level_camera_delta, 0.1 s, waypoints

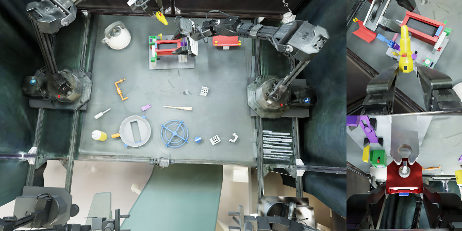R 5 885 476, -82 57 -6, 7 -1 -100, 52. L -59 818 585, 51 77 -39, -79 24 -56, 27. Camera 1016, 0 98 18, 100 0 0

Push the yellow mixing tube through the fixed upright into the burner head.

R500504499500500500459 L500499501500500500473
